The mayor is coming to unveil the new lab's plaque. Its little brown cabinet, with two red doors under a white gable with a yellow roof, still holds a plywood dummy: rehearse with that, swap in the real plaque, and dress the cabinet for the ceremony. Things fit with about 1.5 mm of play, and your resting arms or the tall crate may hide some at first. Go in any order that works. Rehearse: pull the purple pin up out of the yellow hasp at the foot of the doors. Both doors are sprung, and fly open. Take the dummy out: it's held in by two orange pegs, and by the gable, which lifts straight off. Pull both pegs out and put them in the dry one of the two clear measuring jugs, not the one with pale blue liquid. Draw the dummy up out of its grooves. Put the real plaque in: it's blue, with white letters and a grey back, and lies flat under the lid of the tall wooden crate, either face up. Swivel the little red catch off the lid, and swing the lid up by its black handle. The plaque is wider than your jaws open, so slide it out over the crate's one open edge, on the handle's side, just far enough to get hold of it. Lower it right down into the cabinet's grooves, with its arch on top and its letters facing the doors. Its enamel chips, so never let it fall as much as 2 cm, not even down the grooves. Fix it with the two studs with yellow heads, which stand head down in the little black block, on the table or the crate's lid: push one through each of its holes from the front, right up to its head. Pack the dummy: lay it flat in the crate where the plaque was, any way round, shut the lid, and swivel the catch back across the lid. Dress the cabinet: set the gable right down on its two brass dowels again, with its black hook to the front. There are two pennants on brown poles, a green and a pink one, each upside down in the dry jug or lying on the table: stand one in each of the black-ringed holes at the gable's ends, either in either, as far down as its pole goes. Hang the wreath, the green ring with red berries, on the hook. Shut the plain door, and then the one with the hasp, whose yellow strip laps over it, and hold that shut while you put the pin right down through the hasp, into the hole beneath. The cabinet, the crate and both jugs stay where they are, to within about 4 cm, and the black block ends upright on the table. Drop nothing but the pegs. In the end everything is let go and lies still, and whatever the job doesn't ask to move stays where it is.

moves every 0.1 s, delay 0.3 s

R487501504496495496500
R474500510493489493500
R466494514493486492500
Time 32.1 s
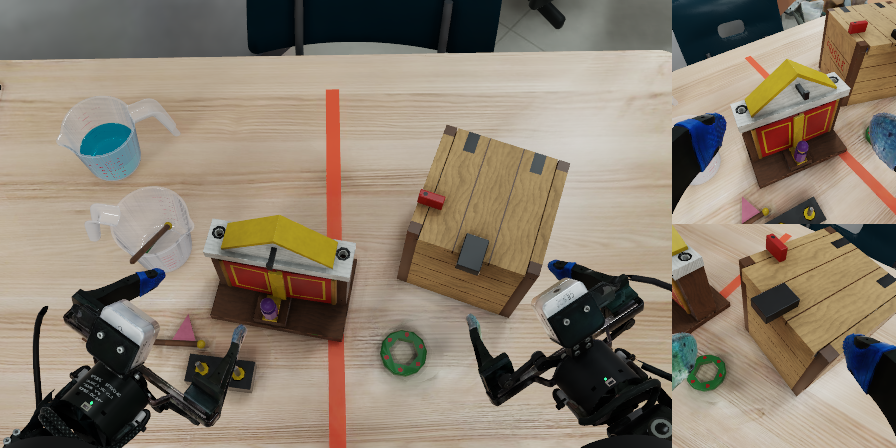C564 R548665313458542580584486552092e573627220 L473657308553525581583503445092e439626215

R466494514492486492500
R465494513492486492500e513511542
R466494514493486491500e510511547
R468495513493486491463
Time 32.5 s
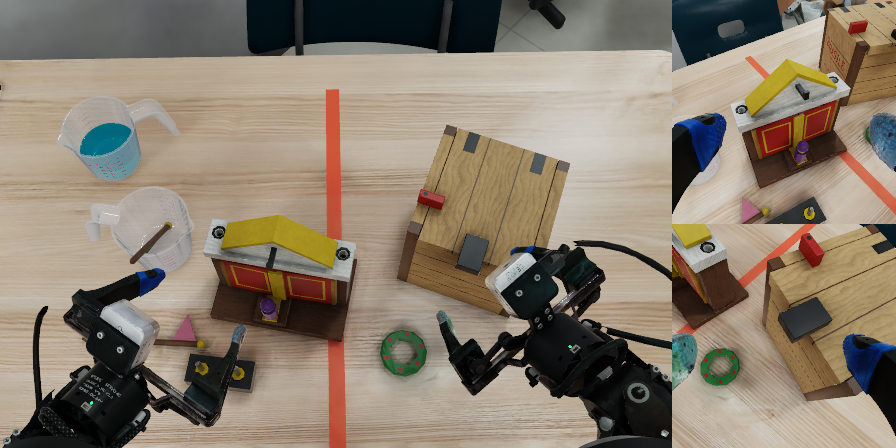C564 R538666316453556568575485564092e575631228 L473657308553525581583503445092e439626215

R468495513492487492463
R468498513491487492478
R467499513491487492500
R469501513491487492500e485498553
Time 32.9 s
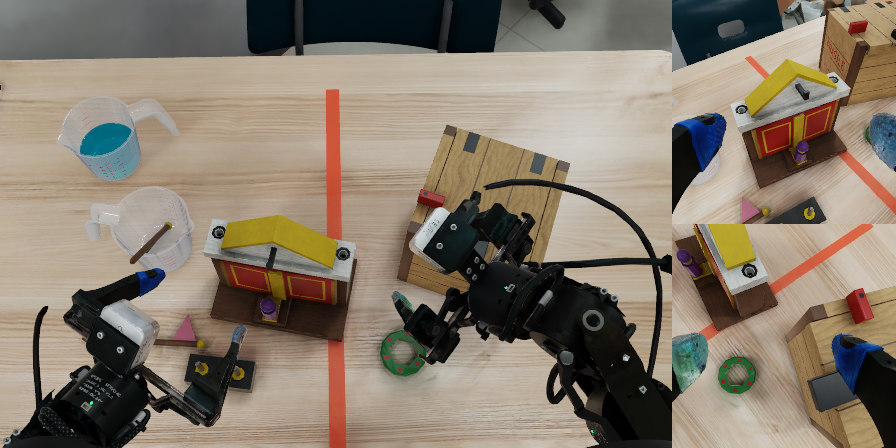C564 R524665320449569551558484580069e576636247 L473657308553525581583503445092e439626215

R470501512491487492500e486492551
R486502508495493494500
R487503507495494496500
R486506506493493494500
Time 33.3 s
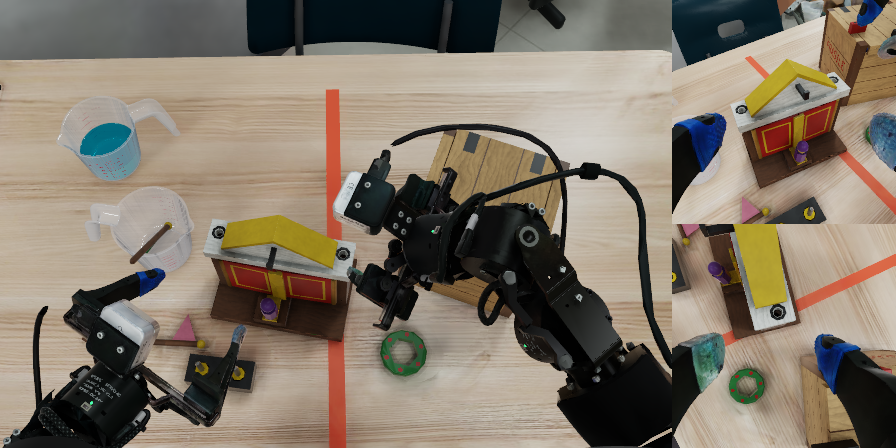C564 R510665324450581531539490591057e569638267 L473657308553525581583503445092e439626215

R482502507495493495500e492485530
R491502504497496497500e503484522
R496503505497498497500
R498505506496498496500
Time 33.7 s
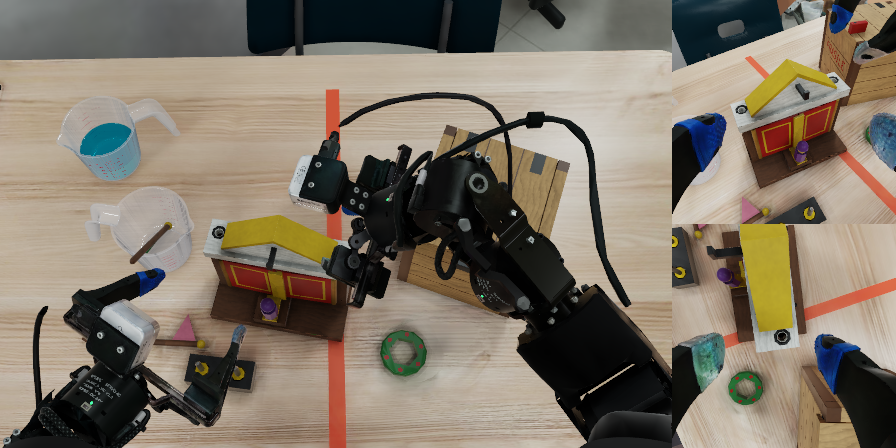C564 R503666326454587519528494596057e563636278 L473657308553525581583503445092e439626215

R494503504497497497500
R493502502497497498500e500486515
R495503502497497498500e502483516
R498503506498498497500
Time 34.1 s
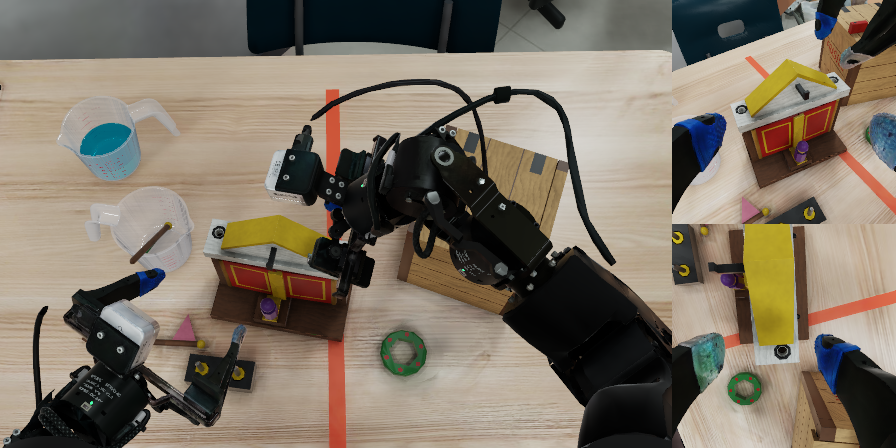C564 R500667328457589513523497597057e562632285 L473657308553525581583503445092e439626215

R499503506497499497500
R496501502
Re503491506
R502500501e505492505
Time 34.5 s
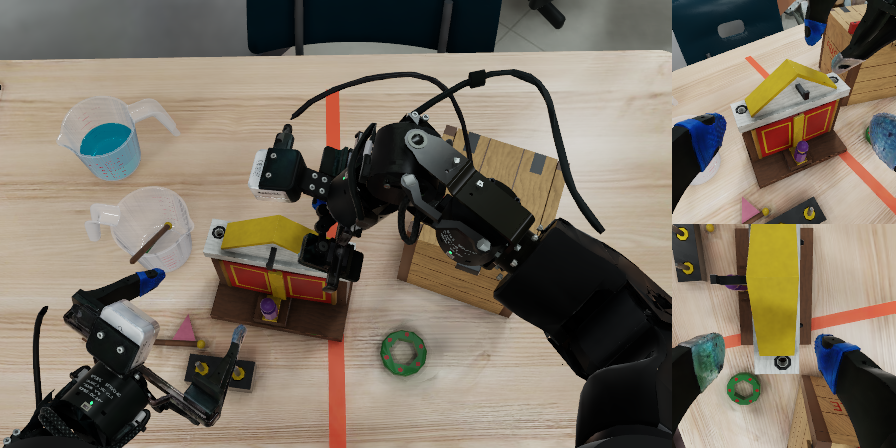C564 R498669328460591508518500598057e560627290 L473657308553525581583503445092e439626215

R504499504
R504500504
R503499503
R503500502
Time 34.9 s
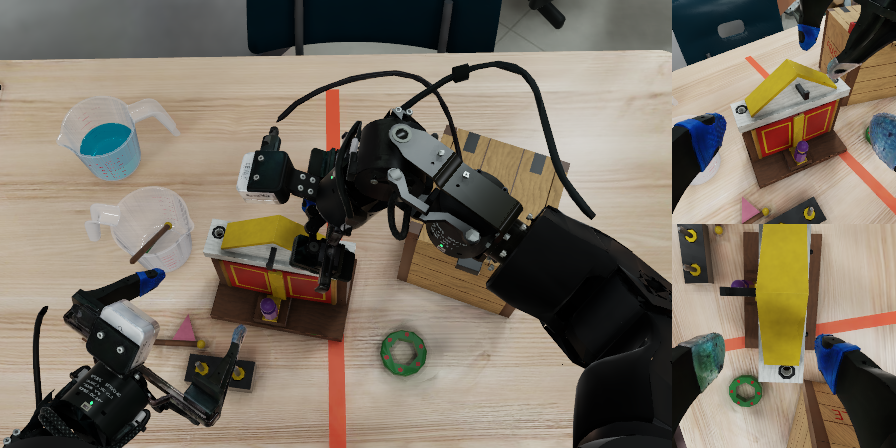C564 R496669327460592505515501599057e559626292 L473657308553525581583503445092e439626215

R502499502
R500499501
hold
hold
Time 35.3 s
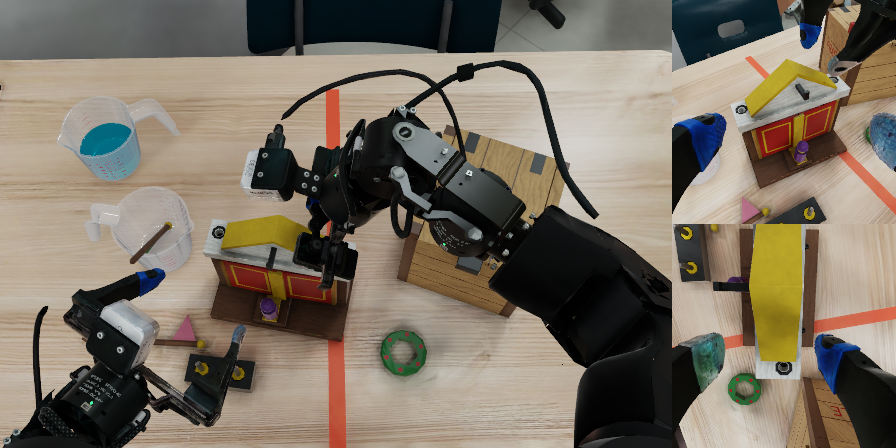C564 R497669328461592506516501599057e560625292 L473657308553525581583503445092e439626215

hold
R497509501
R493518502
R492523501500500499500
R490523499
R494514499
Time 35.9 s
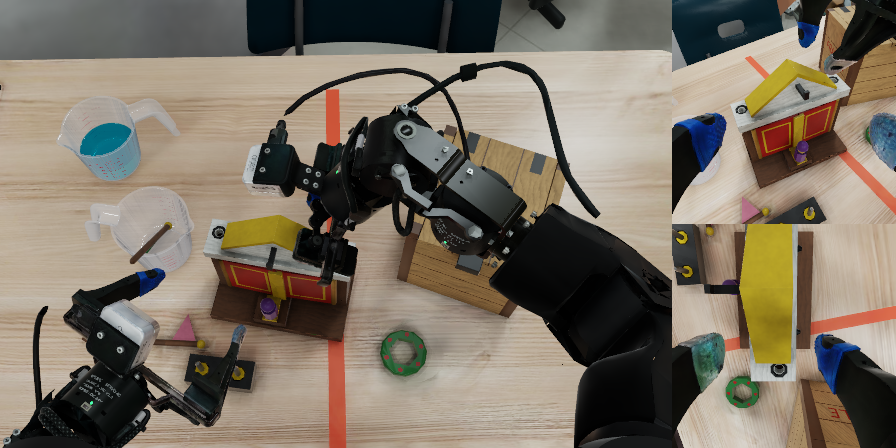C564 R496670330460591507518500598057e559626292 L473657308553525581583503445092e439626215

R497506498
R498501498500499500460
R497501498500499500460
R497501498500499500460
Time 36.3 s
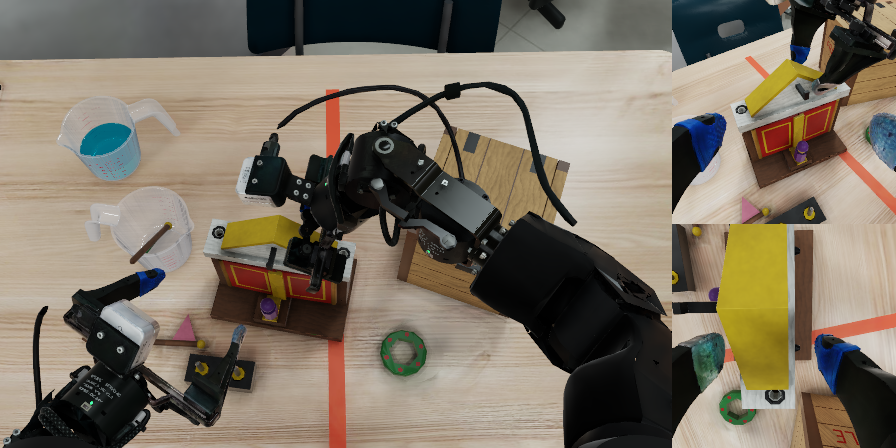C564 R494677330460592507519501598057e556627292 L473657308553525581583503445092e439626215

R499501500501500500469
R499501500501500500469
R499500501501500500469
R499494501e503495504
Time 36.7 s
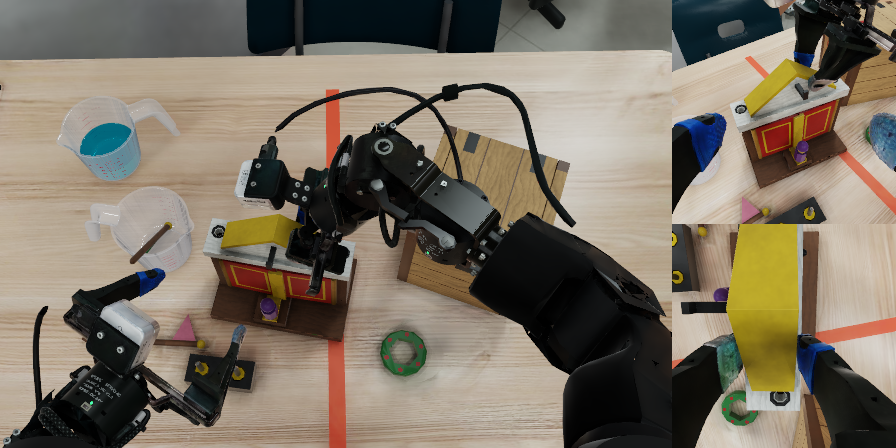C564 R494677329460591506518502598032e556627292 L473657308553525581583503445092e439626215

R499487501
R499481500
R499479500
R498479500
R498480500
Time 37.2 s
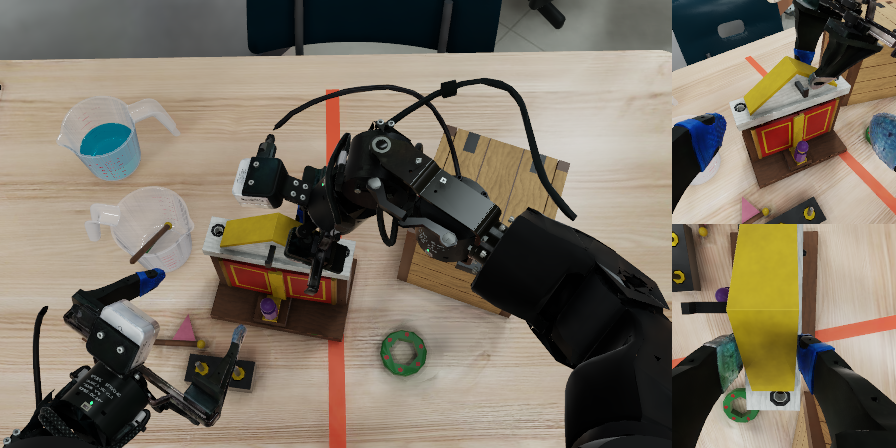C564 R494675329461592506518501598032e556626293 L473657308553525581583503445092e439626215

R499487500
R499494500e503494503
R500498499e503495502
R499498499
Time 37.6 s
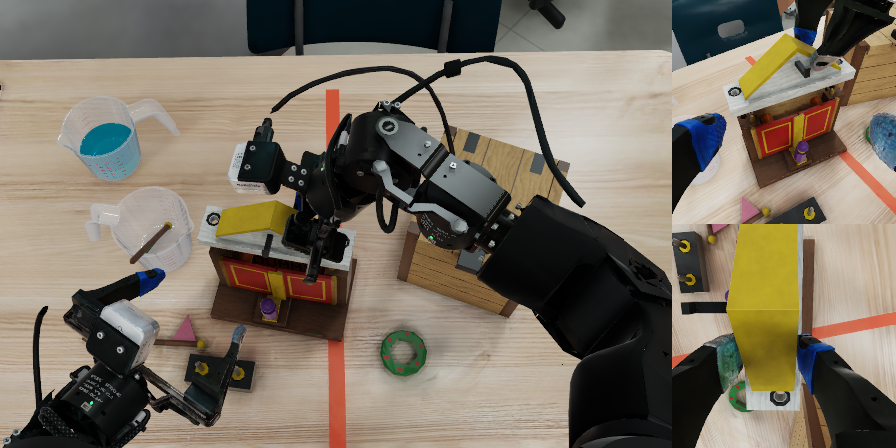C564 R494668329460592506518501598032e557624294 L473657308553525581583503445092e439626215

R498498499
R498497499
R499498499
hold
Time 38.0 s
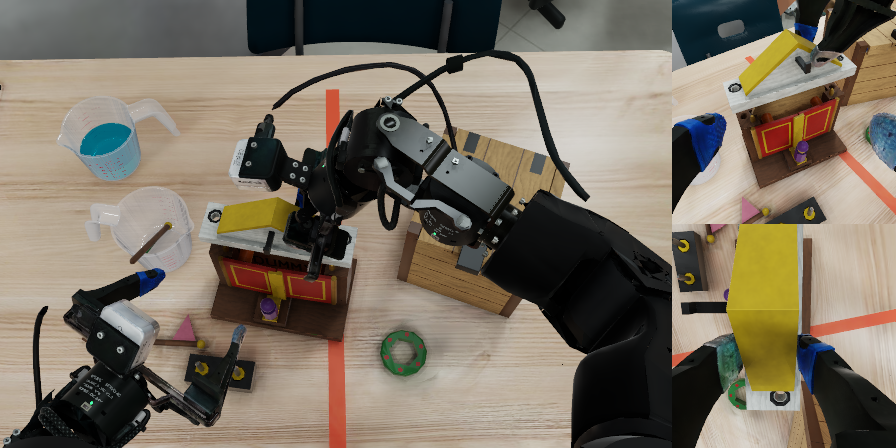C564 R494668330461592507518501598032e558623295 L473657308553525581583503445092e439626215

hold
hold
hold
R506496487499501503490
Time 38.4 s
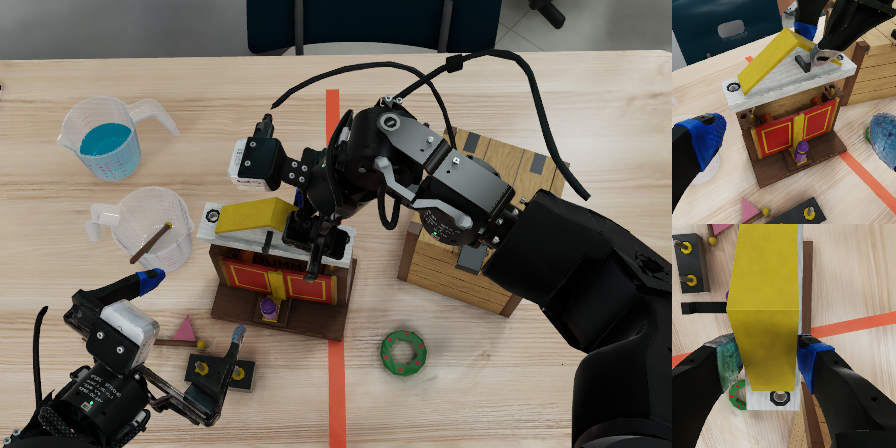C564 R494667330460591507518501598032e559623294 L473657308553525581583503445092e439626215

R513491475498501506490
R515492473498501506490
R514500474499500504490
R515508471500499503490
R517513469499499502490
R511508481
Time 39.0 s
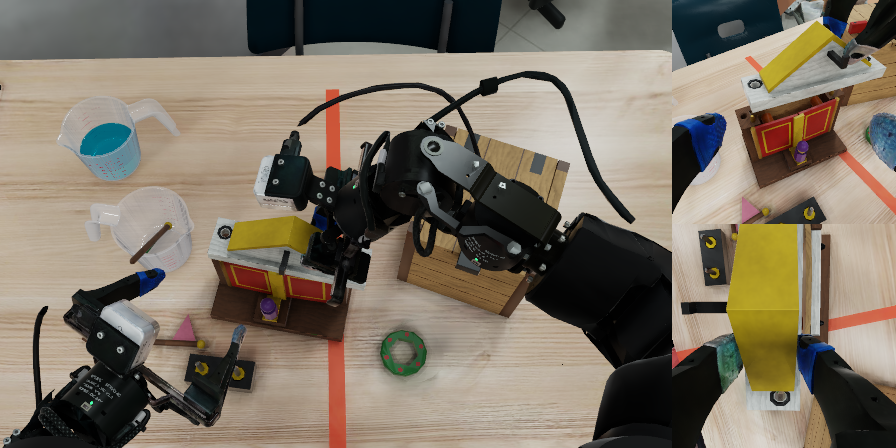C564 R499664321454589505519504598032e568624289 L473657308553525581583503445092e439626215

R509511483500498501490
R512517479501497501490
R518524472499497499490
R510515481
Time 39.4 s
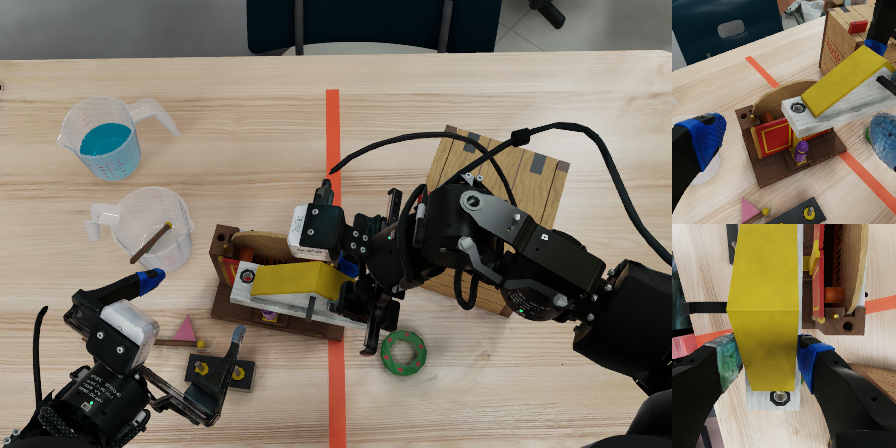C564 R504668312451587504517506598032e576625281 L473657308553525581583503445092e439626215

R508515483500497499490
R511520481501496499490
R516527474499496497490
R510518482499497498490
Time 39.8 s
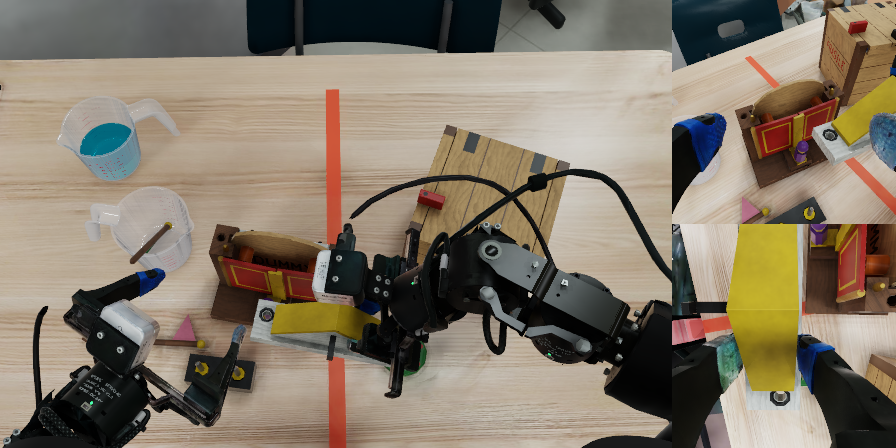C564 R509675304451587503515505599032e581625275 L473657308553525581583503445092e439626215

R508518484500496498490
R510524483501495497490
R515531477499495496490
R511521485499497497490
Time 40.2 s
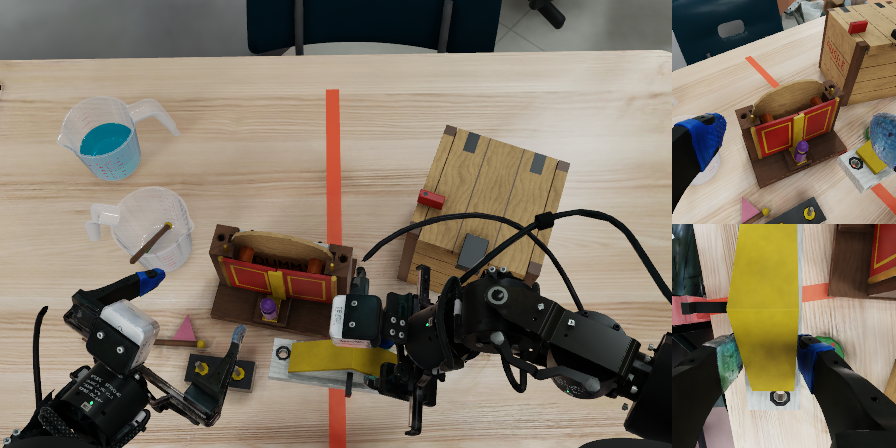C564 R514683297452588501510504599032e584625270 L473657308553525581583503445092e439626215

R510519489499498497490
R509521490501496497490
R510523488500496496490
R507517489499497497490e496508492
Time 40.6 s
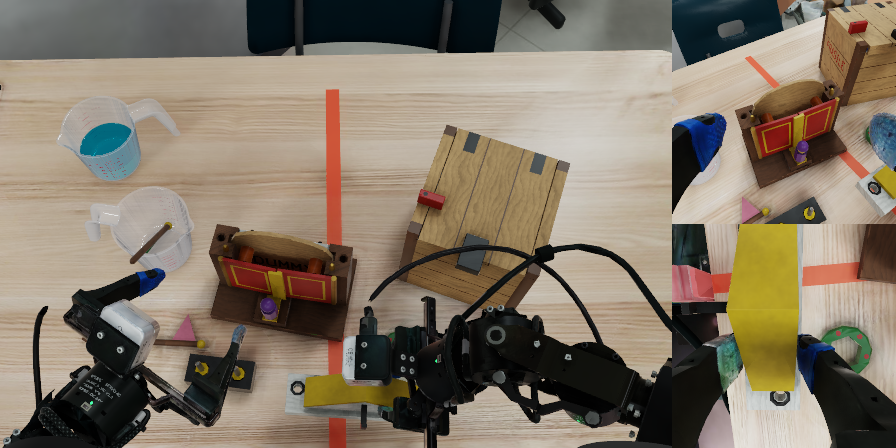C564 R518691291455589499504503600032e585625266 L473657308553525581583503445092e439626215

R504514494e496508492
R500512496500499499490
R500511497
R500508497
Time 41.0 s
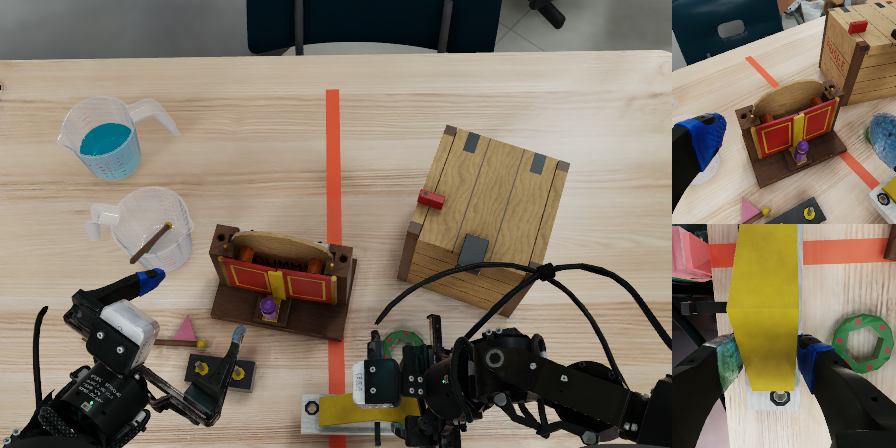C564 R522698288459591498500502600032e585627264 L473657308553525581583503445092e439626215

R500508498
R499509498
R499510498
R499509497
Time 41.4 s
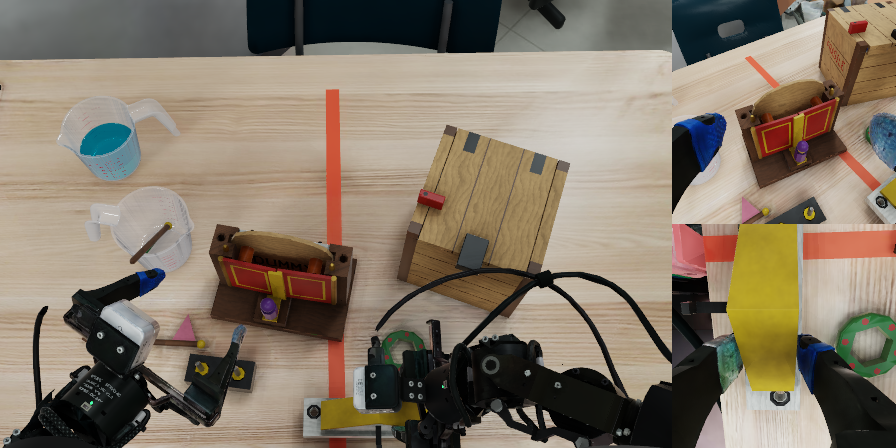C564 R522701288460591499500501600032e584628263 L473657308553525581583503445092e439626215

R499506498
R499503497
R499502498
R499502498
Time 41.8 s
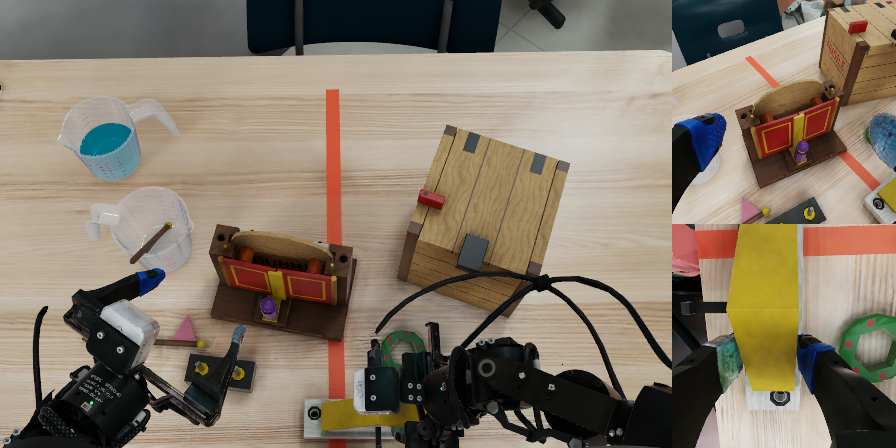C564 R522704288460591499500501600032e583629264 L473657308553525581583503445092e439626215

R499502498
R499502498
R499502498
hold
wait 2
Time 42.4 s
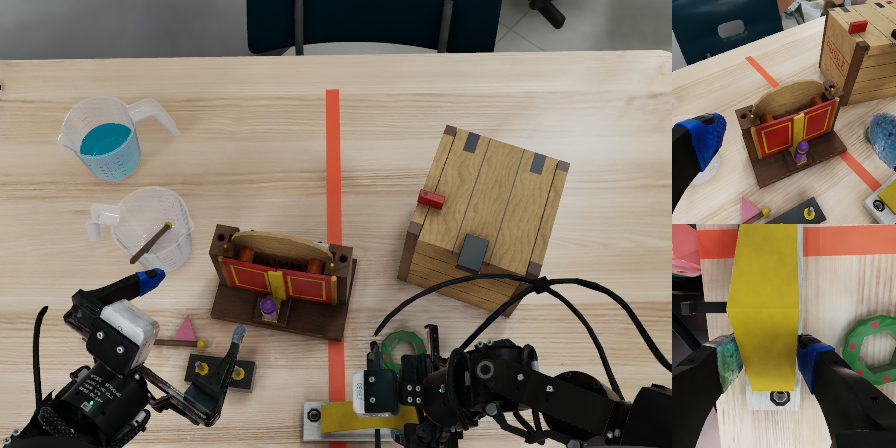C564 R522705287460591498499501600032e582629263 L473657308553525581583503445092e439626215

hold
R500500500500500500519 L504515501497498501500
R500500500500500500519 L507529503495495502500
R500500500500500500515 L508531503495495502500
R504493500 L508531503495495501460
R507486500 L508534504494494502460
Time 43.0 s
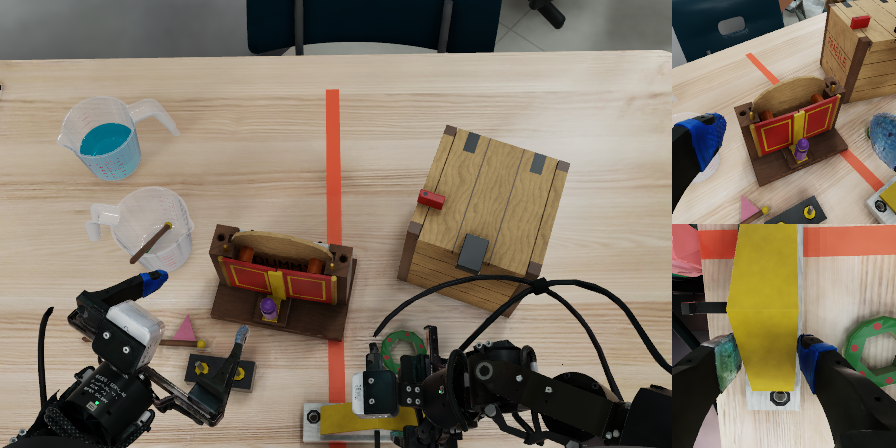C564 R522705287459591498499502600041e582629263 L474660308551527582584504446092e440627216

R510483501 L509537503493494502460
R507490502 L506521502496496500476
R506490502 L506522504496496501489
R508487501 L507528506495495502500
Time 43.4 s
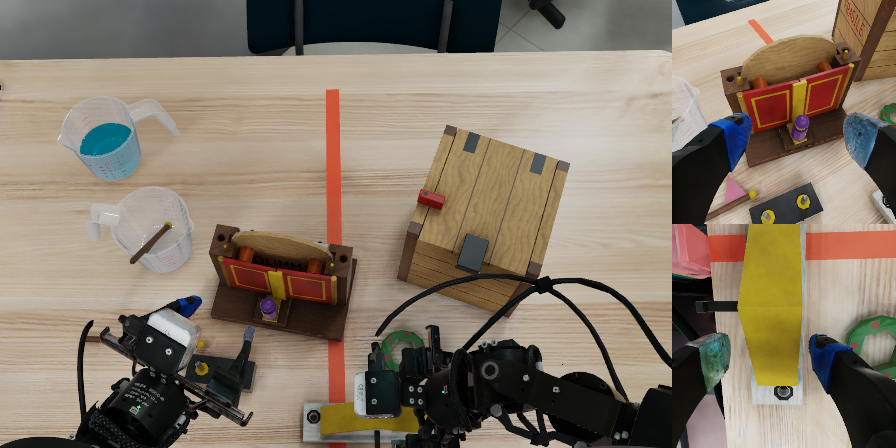C564 R522702286459591498499502600049e584628263 L477674309544535583588502452053e446633218

R509487502 L509530505495495501500
R507490502 L506522505496496501500
R504494502 L505517506497497501500
R504497502 L505514507498498501500
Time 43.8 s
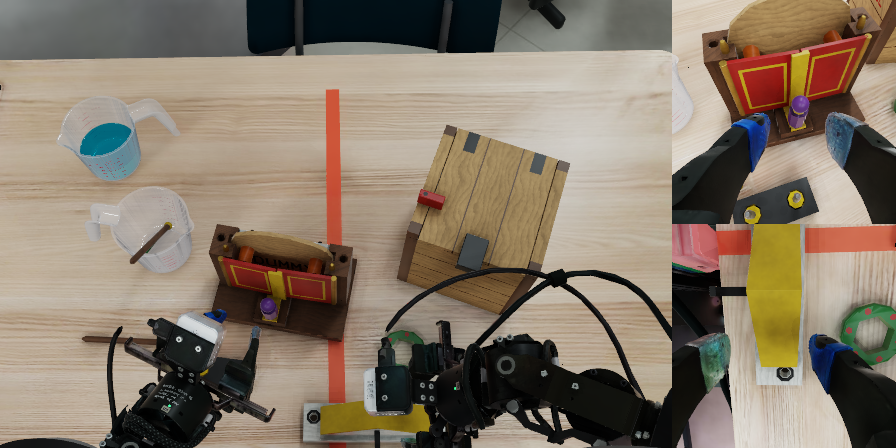C564 R524698286459591498499502600049e586625262 L480684311538542583591501458036e451637220

R503498501 L505512506498498501500
R503499502 L504510505
R503499502 L504508504498498501500
R503499502 L502507504
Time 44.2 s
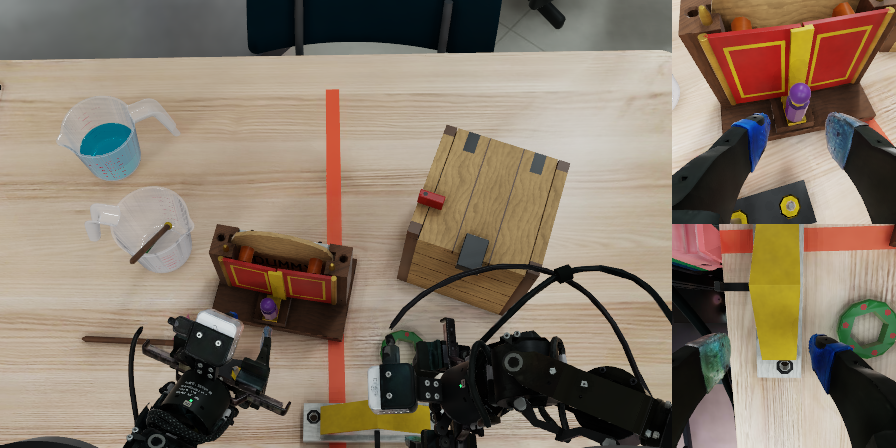C564 R525696286459591498499502600049e587624262 L481691313534545582592501461036e454640224

R503499501 L503506504
L502507504499499500500
L503506503499498500500
L502503503
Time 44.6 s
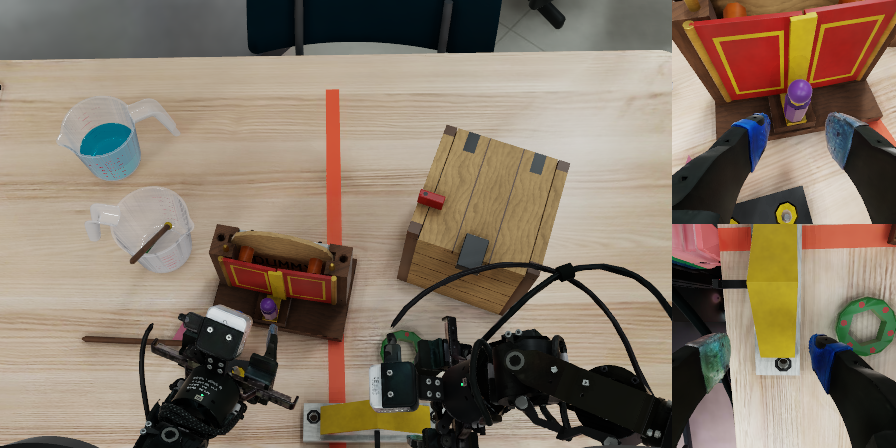C564 R526696287459591498499502600049e588624262 L482694314532548582593501463036e456642226

L502501501
hold
hold
hold
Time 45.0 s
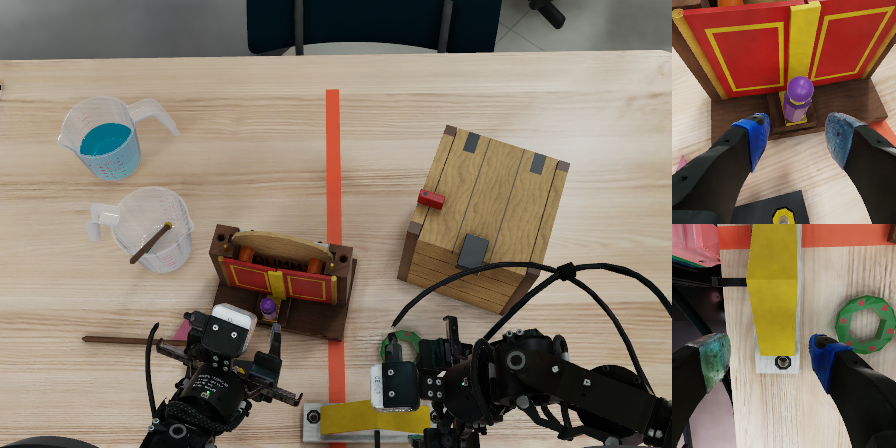C564 R526695287459591498499502600049e588623262 L483696315531548582594500465036e457643227

L503504506
L505509511
L506511513
L506510513
L503506508
L501501504
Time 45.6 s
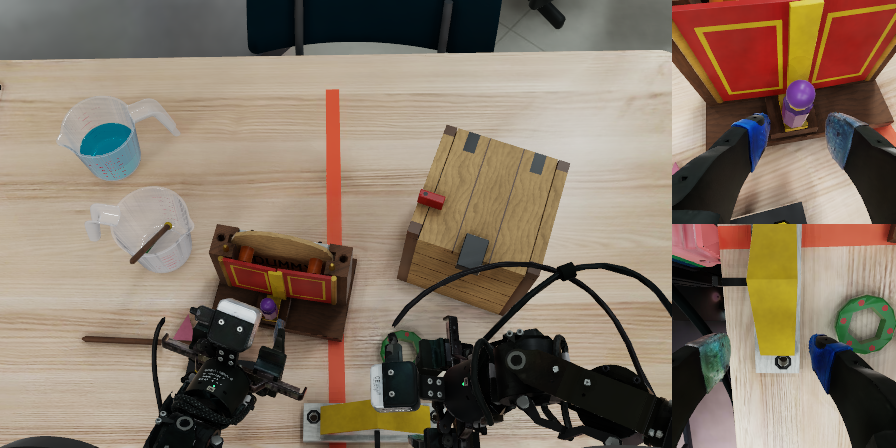C564 R526695287459591498499502600049e588623262 L484698317530549582594501465036e458644229

L500500501500499500464
L500500501500499500464
L501500500500500499479e496500501
L501500500500500499482e495500501
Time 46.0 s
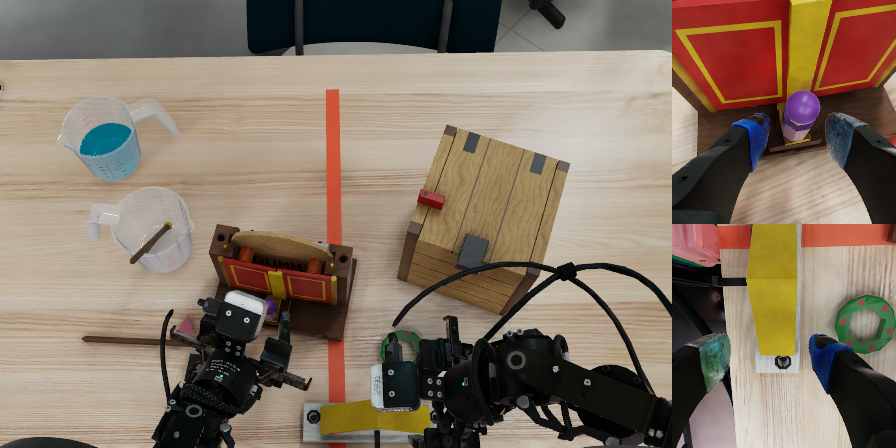C564 R526695287459591498499502600049e588623262 L485700320530549582594501465029e460646233

L501500500500501500482
L501500500500500500482
L501492500
L500484499
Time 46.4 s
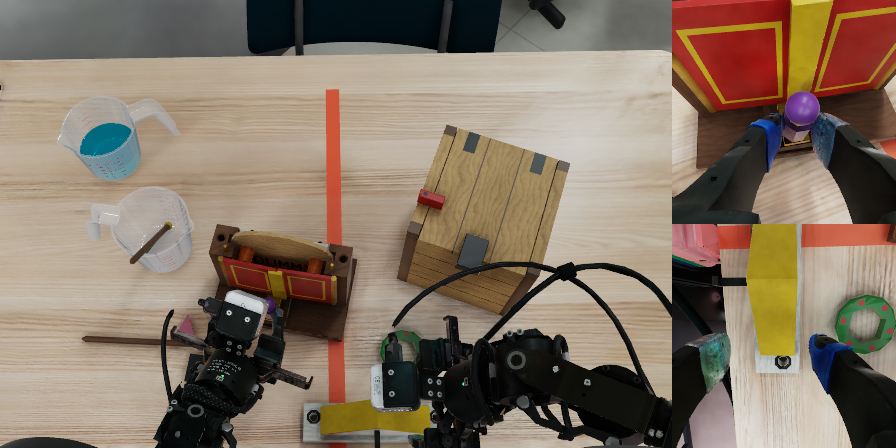C564 R526695287459591498499502600049e588623262 L485700320530549582594500466019e459646233

L501478499
L500477499
L500484500
L500492501
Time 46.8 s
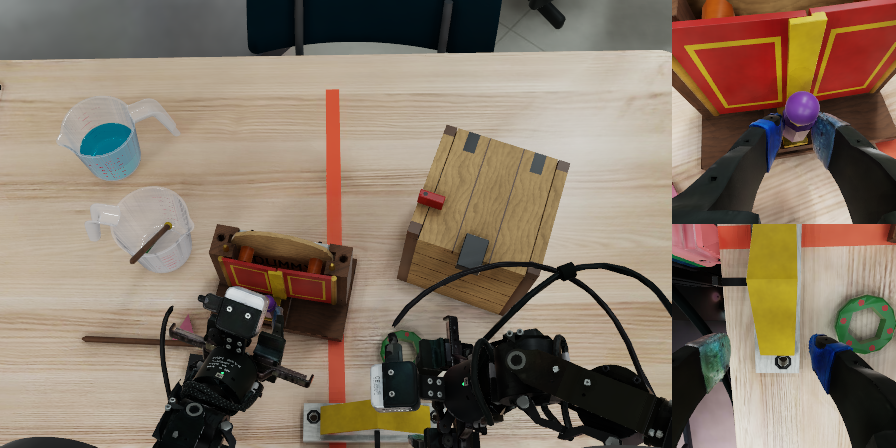C564 R526695287459591498499502600049e588623262 L485698320529550581594501466019e459645232

L499497501
L499497501
L499497501
L499497501
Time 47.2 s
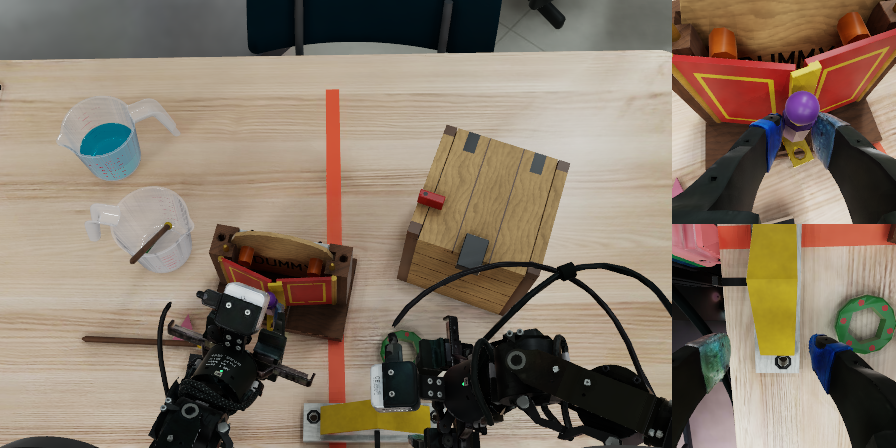C564 R526695287459591498499502600049e588623262 L486694319530550581594500465019e458644230

L499498501
hold
hold
hold
L497497489
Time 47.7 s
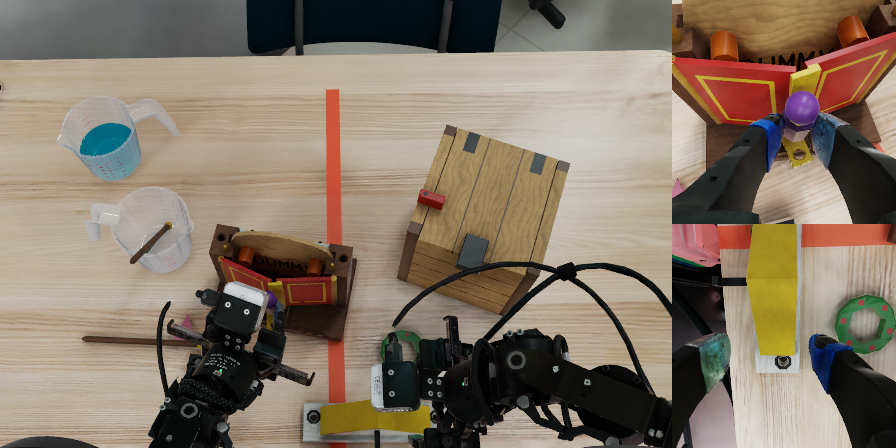C564 R526695287459591498499502600049e588623262 L486693319530549582594500465019e458644229

L495495478
L493494471
L493493471
L495481482
L497471490
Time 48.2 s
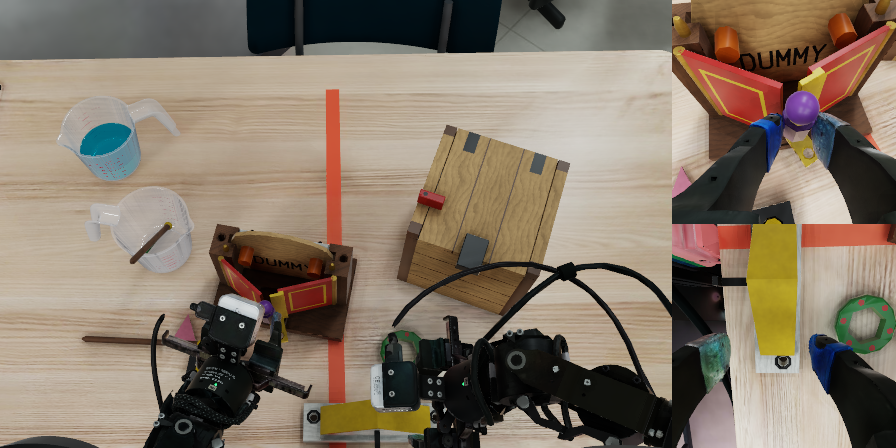C564 R526695287459591498499502600049e588623262 L485691314531548582594500465019e456642225

L498463499
L497464502
L492471513498500500490
L488478523497501500490
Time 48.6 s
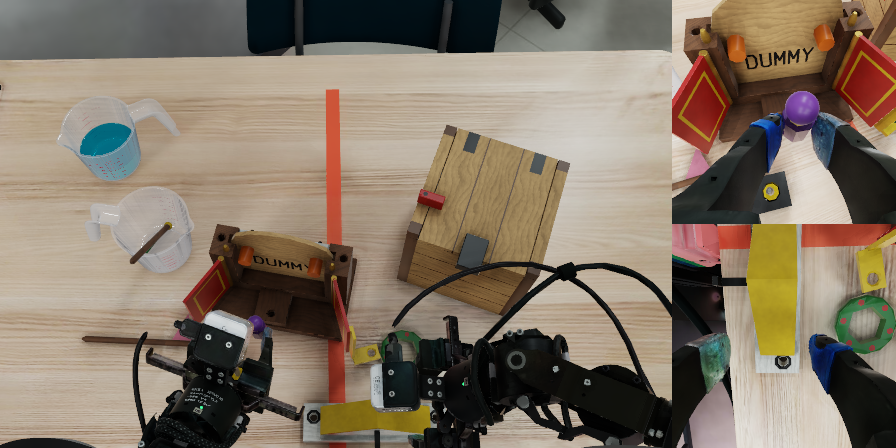C564 R526695287459591498499502600049e588623262 L484681309530548582594500465019e454637218

L485485532497501501490
L485488536498500501490
L490494524
L489497522499500501490
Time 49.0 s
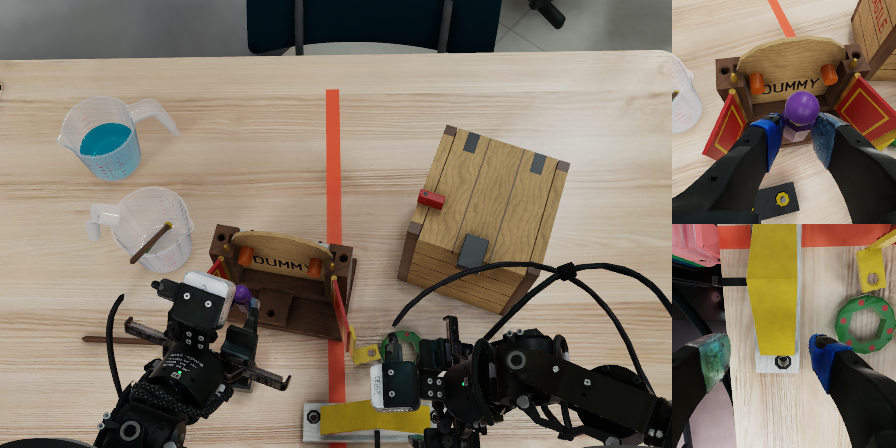C564 R526695287459591498499502600049e588623262 L481671314531551580594497465019e452638221

L489499522496501500490
L487497523
L489501518
L490507513498500501490
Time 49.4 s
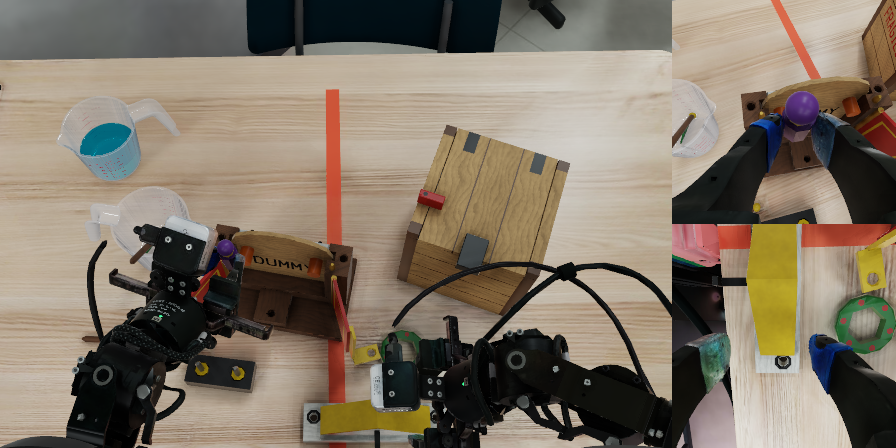C564 R526695287459591498499502600049e588623262 L477667325532553579594495465019e450642230

L490508511
L491507509
L493507507
L496505504
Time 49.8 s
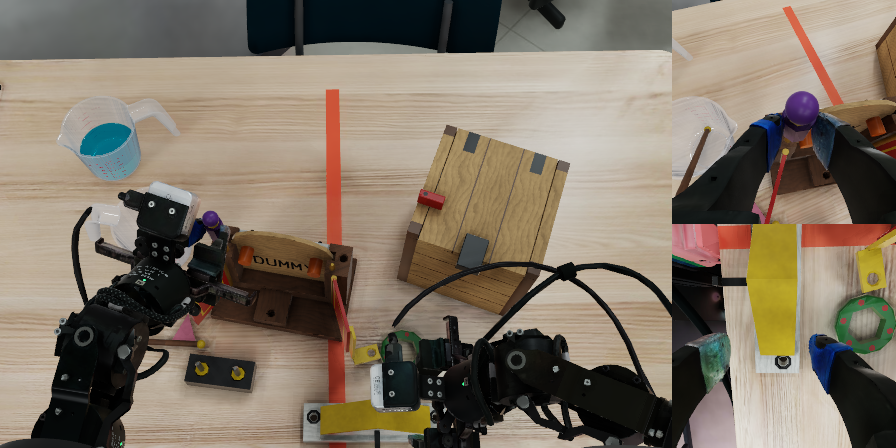C564 R526695287459591498499502600049e588623262 L473667331532553579594495465019e448644237

L498505503
L500507503
L500508502
L501507501
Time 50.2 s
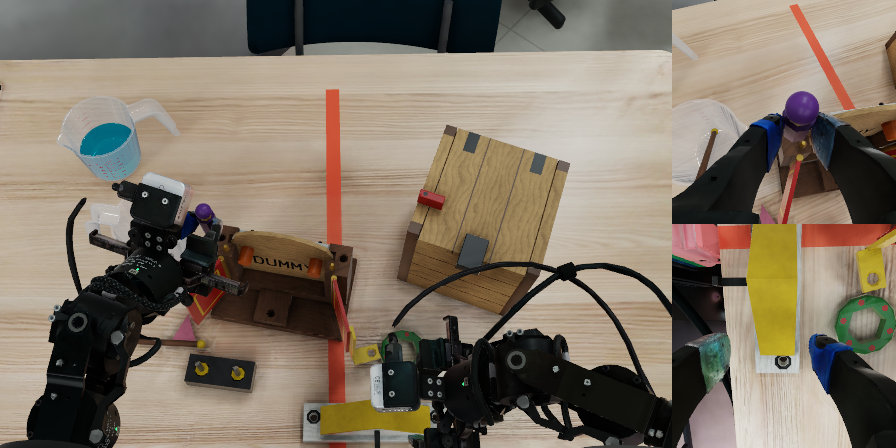C564 R526695287459591498499502600049e588623262 L471668334531554578594496465019e448644240

L501506501
L501505501
L501505501
L501505500
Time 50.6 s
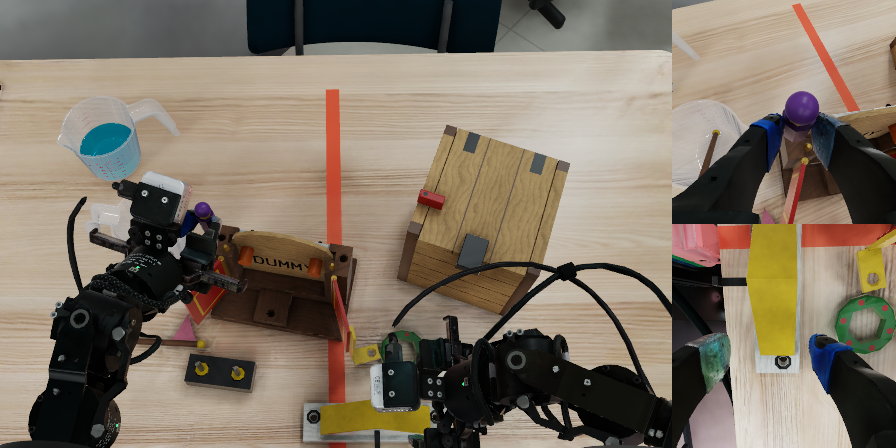C564 R526695287459591498499502600049e588623262 L470670335531554578594496466019e448645241

L502504500
L501503499
L501503499
L501503499
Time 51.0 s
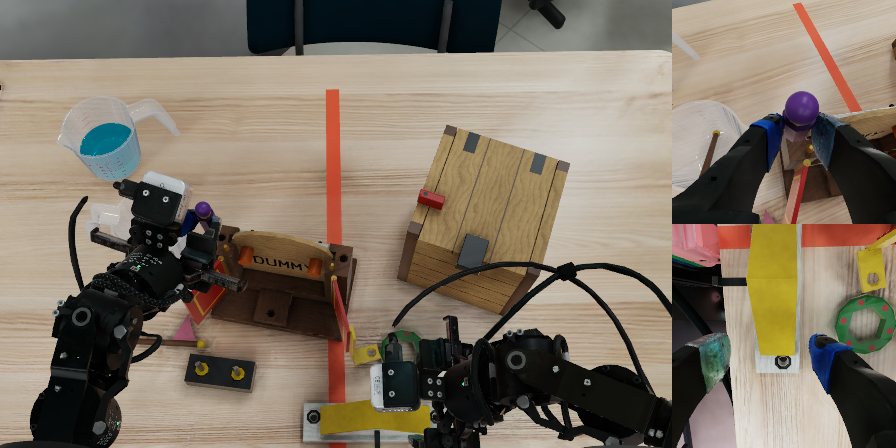C564 R526695287459591498499502600049e588623262 L470670335531554578594496466019e448645241

L501503499
L500503499
hold
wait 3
L501503501
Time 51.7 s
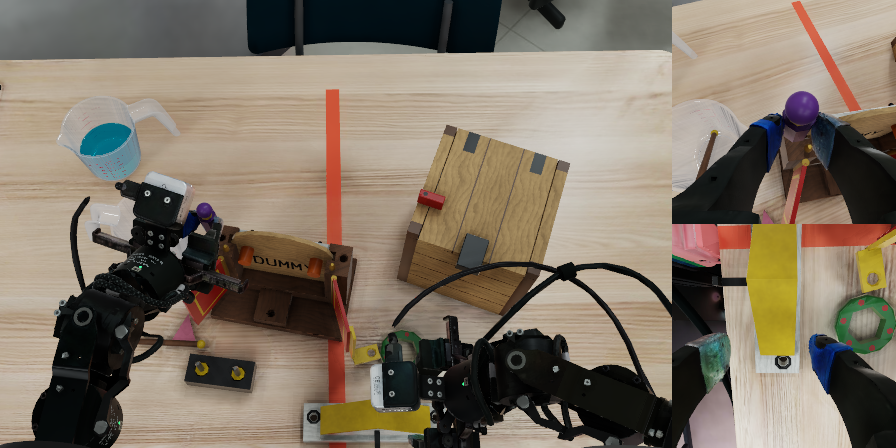C564 R526695287459591498499502600049e588623262 L470671335531554578594496465019e448645241

L502506502
L502506502
L502504502
L502504503
L502503502
L501503501
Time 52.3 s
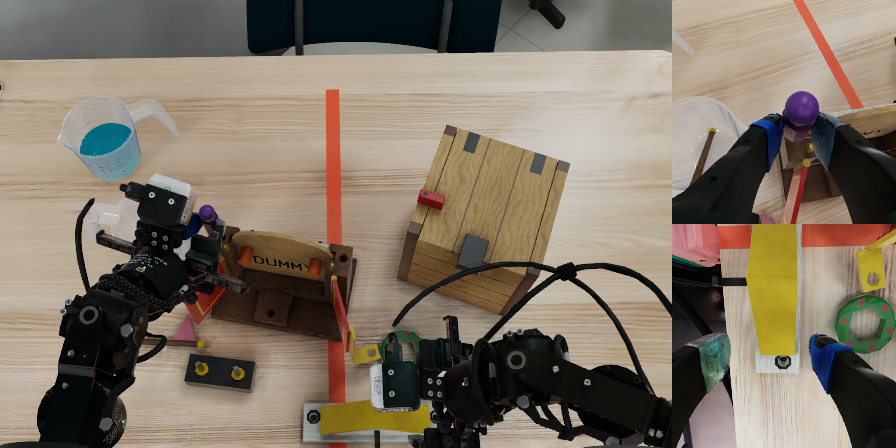C564 R526695287459591498499502600049e588623262 L471673336531555578594496465019e449645242

L501503501
L501504500
L501505500
L501506500
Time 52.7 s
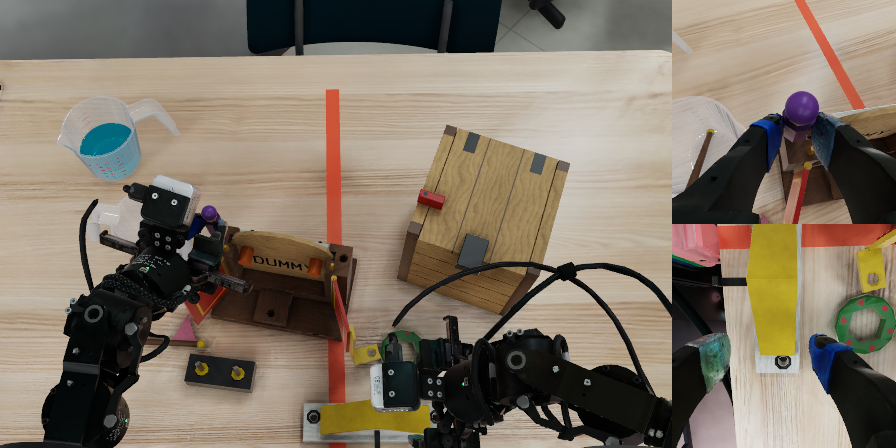C564 R526695287459591498499502600049e588623262 L471675336531555578594496466019e449645242

L500505500
L500505500
L500506500
L500505500
